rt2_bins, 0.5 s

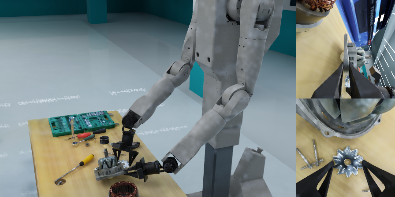R 577 29 20, 26 24 -94, 67 -75 0, 74. L 609 188 59, 88 -41 -23, 6 -39 92, 14. Base. Camera 967 1519 926, -31 -89 -34, -94 33 0

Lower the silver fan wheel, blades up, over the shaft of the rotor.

0 131 131 197 140 122 128 160 128 128 128 128 128 128 255 128 128 128
